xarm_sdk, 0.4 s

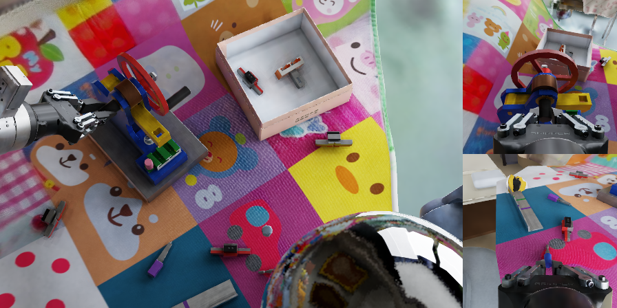R 218 -89 10, 26 76 -59, 95 -32 0, 11. L 544 91 180, 22 -68 -70, -95 -32 1, 20. Camera 33 93 1113, 35 -15 -92, -40 -92 0
right.set_servo_cartesian([217.9, -88.8, 9.6, 179.7, -53.7, 71.8])
right.set_gripper_position(92)
left.set_servo_cartesian([544.3, 90.7, 180.3, 179.0, -45.2, -70.8])
left.set_gripper_position(164)

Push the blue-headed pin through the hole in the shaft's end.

right.set_servo_cartesian([222.4, -91.5, 45.1, 176.5, -53.5, 75.2])
right.set_gripper_position(0)
left.set_servo_cartesian([545.1, 87.7, 181.6, 179.6, -45.4, -71.4])
left.set_gripper_position(0)
